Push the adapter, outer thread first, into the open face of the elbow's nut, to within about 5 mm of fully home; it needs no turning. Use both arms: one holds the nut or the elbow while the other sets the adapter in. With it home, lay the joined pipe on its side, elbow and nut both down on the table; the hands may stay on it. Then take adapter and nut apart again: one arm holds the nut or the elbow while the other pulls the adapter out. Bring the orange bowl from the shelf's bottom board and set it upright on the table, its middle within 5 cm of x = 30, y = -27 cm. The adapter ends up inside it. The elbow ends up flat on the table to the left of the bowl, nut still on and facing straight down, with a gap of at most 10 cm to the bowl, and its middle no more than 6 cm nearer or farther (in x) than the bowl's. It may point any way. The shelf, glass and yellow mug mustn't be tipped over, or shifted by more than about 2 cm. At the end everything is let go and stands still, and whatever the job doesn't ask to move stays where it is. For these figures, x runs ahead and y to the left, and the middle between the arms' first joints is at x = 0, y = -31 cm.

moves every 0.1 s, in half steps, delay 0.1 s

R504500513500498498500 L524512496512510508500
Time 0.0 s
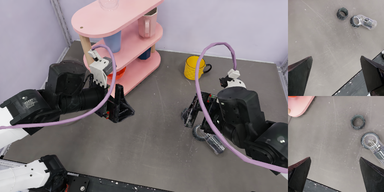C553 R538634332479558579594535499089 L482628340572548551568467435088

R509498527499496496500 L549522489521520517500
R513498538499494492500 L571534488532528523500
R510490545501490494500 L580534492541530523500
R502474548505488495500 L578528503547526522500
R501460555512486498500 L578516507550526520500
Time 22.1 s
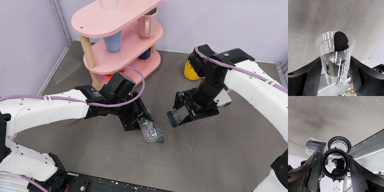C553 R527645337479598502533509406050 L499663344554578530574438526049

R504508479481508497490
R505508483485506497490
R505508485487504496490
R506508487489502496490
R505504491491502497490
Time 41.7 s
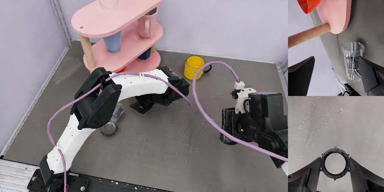C553 R567652330494575566600499510050 L481665378444557561539582459074

L495516578507522507490
L493512564507518507490
L495504552509514503492
L498494545510512500500
L501490538510510498500
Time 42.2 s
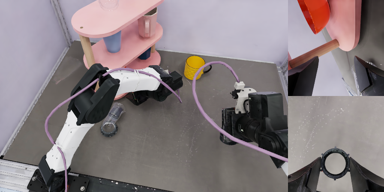C553 R567652330494575566600499510050 L477668388445552565528585456064

L500488533510510496500
L499484531511508494500
L499484527511506494500
L499482529511506492500
L501482526511506492500
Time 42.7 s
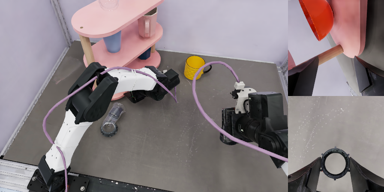C553 R567652330494575566600499510050 L475669392446549568523587456064

L502484520509504492500
L505482515508504490500
L508482511508502490500
L508484509508502490500
L508484509508502490500
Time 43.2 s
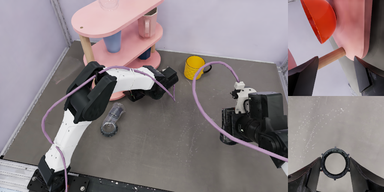C553 R567652330494575566600499510050 L474668394446549569522587456064

L508484509508502490500
L507486507508502490500
L505490505507500493500
L503498504503500495500
L500504502
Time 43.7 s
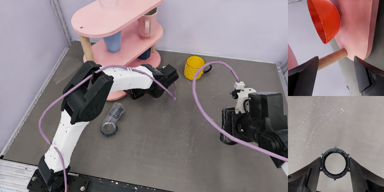C553 R567652330494575566600499510050 L475666395449548571526588459064

L500506500
L498506500
L498506498
L498506498
L500506498
L500506498
L500504498
L500504498
L500504498
L500504498
L500504500
L500504498
L500504500
L500504500
L500504498
L493506516
L486508533
L480510548
L482512558
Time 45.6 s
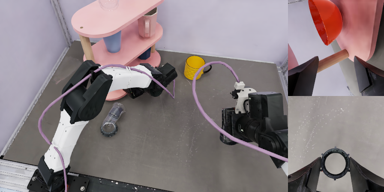C553 R567652330494575566600499510050 L473666398447548570525588459064

L488514557499502496500
L499518551497504494500
L506518546497506494500
L514514536499506492500
L517518527498506490500
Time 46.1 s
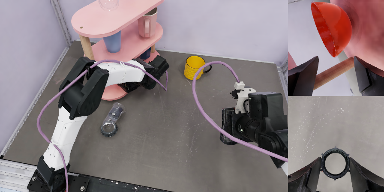C553 R567652330494575566600499510050 L467667405446549569525587458064

L518520523496506487500
L518526521493504485500
L516528520491504485494
L516530520491502485494
L515532516489502486495
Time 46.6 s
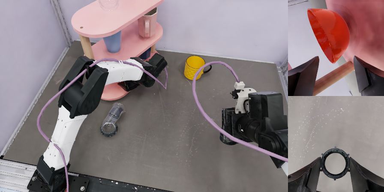C553 R567652330494575566600499510050 L468669406448553568528585455061

L515526514492502487500
L514520510492502491487
L511514506495502493487
L514512508497502494491
L513512506499502494500
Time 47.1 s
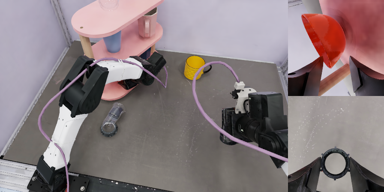C553 R567652330494575566600499510050 L468671407450557566530582452046

L511512506499502494500
L511510506
L509506506499502496482
L507502507501500496482
L505500503502500498486
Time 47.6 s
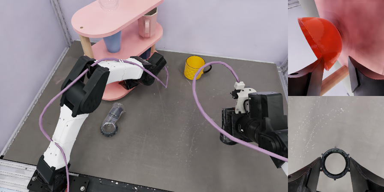C553 R567652330494575566600499510050 L469673407452559565531581450035

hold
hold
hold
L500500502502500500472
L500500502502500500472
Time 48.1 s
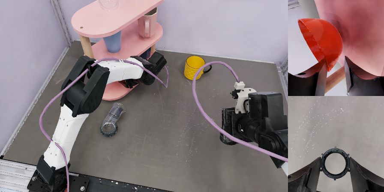C553 R567652330494575566600499510050 L469673408452559565532581451018

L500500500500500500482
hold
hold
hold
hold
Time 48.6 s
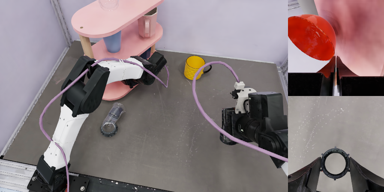C553 R567652330494575566600499510050 L470673408453559566532581451000

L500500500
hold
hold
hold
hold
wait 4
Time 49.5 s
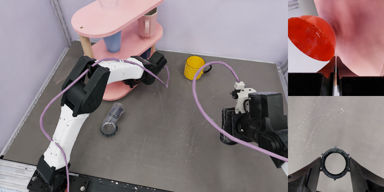C553 R567652330494575566600499510050 L470673408453559566533581451000

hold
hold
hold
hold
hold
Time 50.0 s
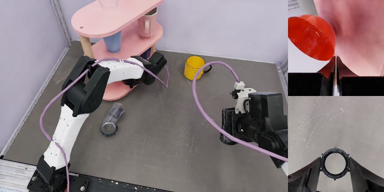C553 R567652330494575566600499510050 L470673408453559565532581450000

L500498500502500498540
L500498500502500498540
L500498500502500498533
hold
hold
hold
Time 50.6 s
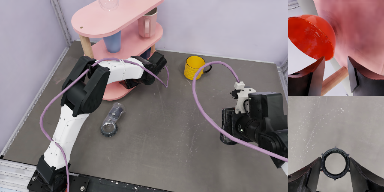C553 R567652330494575566600499510050 L470673408453559565532581450039

hold
L496496511504498501500
L491494520507496503500
L491494520507496503500
L488500522507496505500
L488506524507498505500
L490510524507498507500
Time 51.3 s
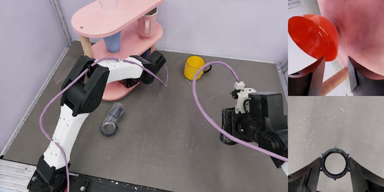C553 R567652330494575566600499510050 L469672409451557566533582453039

L490514524505500507490
L489518520503500508490
L489518516501500506492
L488520514499500506493
L486522513499500506494
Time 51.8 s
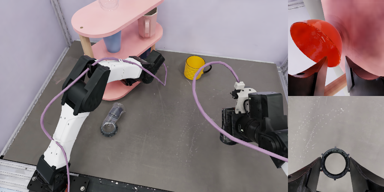C553 R567652330494575566600499510050 L468673413451554568533584457028

L487522508497502507495
L489520506497502507500
L492516503495502507500
L494514503497500507500
L494514501497500505500
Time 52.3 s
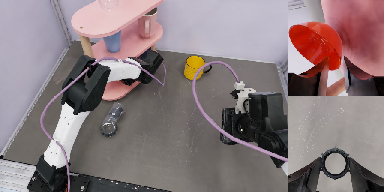C553 R567652330494575566600499510050 L467674414451553569533584458024

L494514501497500505500
L494510503
L496506503
L496502503
hold
